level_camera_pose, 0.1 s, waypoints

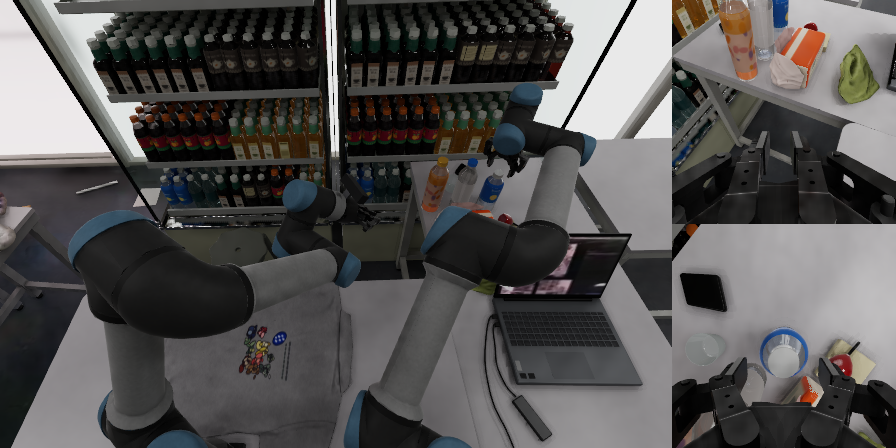R 526 785 878, 13 99 11, 66 0 -75, 64. L 89 766 656, 66 67 33, 44 0 -90, 20. Camera 987, -2 77 64, 100 2 0
R632696469513599511566500425064 L522692414566567533544500410020

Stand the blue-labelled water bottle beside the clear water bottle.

R632696469512599511567500426064 L522692414566567533545500410020
